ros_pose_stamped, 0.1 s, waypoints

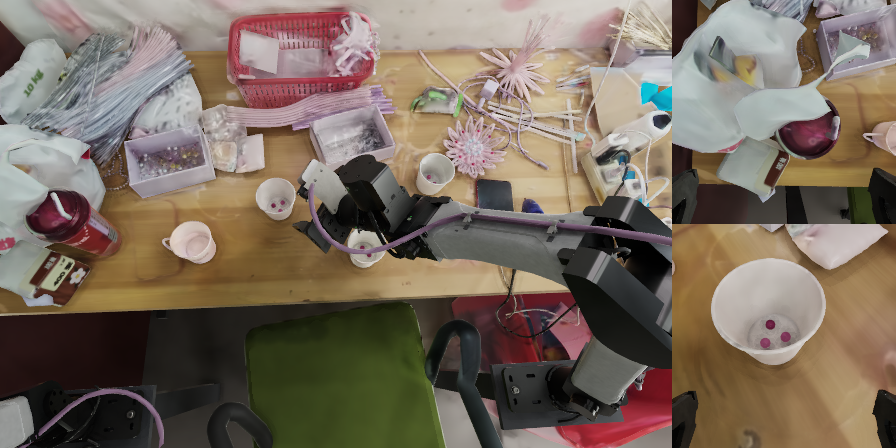R 331 13 69, 39 68 -63, 86 -51 -2, 90. L 277 446 301, 47 0 -88, 1 -100 1, 90. Camera 57 0 707, 35 -4 -94, -6 -100 3
right_pose: {position: {x: 0.3307, y: 0.0128, z: 0.0694}, orientation: {x: -0.786, y: -0.442, z: -0.372, w: 0.221}}
right_gripper: {position: 0.0896}
left_pose: {position: {x: 0.2770, y: 0.4461, z: 0.3007}, orientation: {x: 0.971, y: 0.007, z: 0.241, w: 0.004}}
left_gripper: {position: 0.0896}

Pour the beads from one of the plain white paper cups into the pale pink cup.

right_pose: {position: {x: 0.3333, y: 0.0282, z: 0.0715}, orientation: {x: -0.775, y: -0.446, z: -0.386, w: 0.226}}
